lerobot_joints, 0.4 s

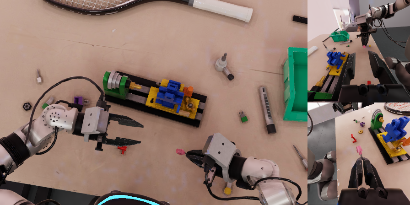R joints -17 -66 19 -24 48 29 47, 218 -74 89, 12 85 -52, 96 -24 -17, 3. L joints -35 74 -48 -11 -61 -17 -50, 229 50 149, 7 -99 -13, -100 -6 -4, 30. Camera 81 -19 936, 27 6 -96, 22 -98 0
{"right_j1.pos": -17.3, "right_j2.pos": -66.3, "right_j3.pos": 19.2, "right_j4.pos": -23.7, "right_j5.pos": 47.9, "right_j6.pos": 29.4, "right_j7.pos": 47.5, "right_grip.pos": 4, "left_j1.pos": -34.6, "left_j2.pos": 73.7, "left_j3.pos": -48.5, "left_j4.pos": -11.0, "left_j5.pos": -61.0, "left_j6.pos": -16.6, "left_j7.pos": -49.8, "left_grip.pos": 36}

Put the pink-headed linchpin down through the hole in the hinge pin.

{"right_j1.pos": -21.3, "right_j2.pos": -54.9, "right_j3.pos": 21.0, "right_j4.pos": -16.7, "right_j5.pos": 49.5, "right_j6.pos": 22.7, "right_j7.pos": 51.3, "right_grip.pos": 0, "left_j1.pos": -34.1, "left_j2.pos": 74.1, "left_j3.pos": -48.2, "left_j4.pos": -11.2, "left_j5.pos": -61.7, "left_j6.pos": -16.9, "left_j7.pos": -50.1, "left_grip.pos": 36}
